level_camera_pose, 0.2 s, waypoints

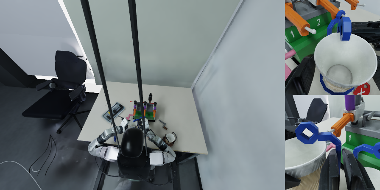R -13 856 409, -58 8 81, 81 6 58, 7. L -58 856 384, 79 35 51, 57 -10 -81, 69. Camera 1026, 2 77 63, 100 -2 0
R497714352442508581581506558007 L485714346579535551557490419069

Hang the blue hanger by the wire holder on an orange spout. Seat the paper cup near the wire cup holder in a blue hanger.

R497714352442508581581506558000 L486714346579532552557492418068
